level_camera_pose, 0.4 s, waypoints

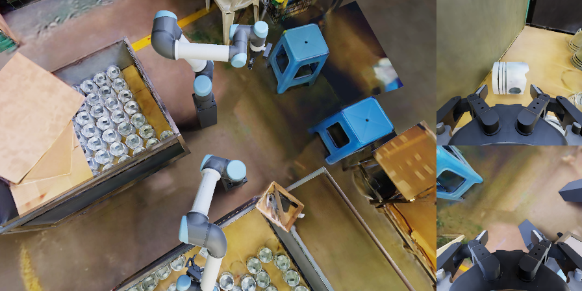R 209 1320 860, -2 100 -2, -37 -2 -93, 85. L -108 1711 -330, 41 67 62, 83 0 -55, 85. Camera 1809, 0 97 25, 100 0 0
R552830465498600498463498407085 L473928167541567562583500445085

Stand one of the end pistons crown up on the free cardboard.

L475930171538573556583500444085
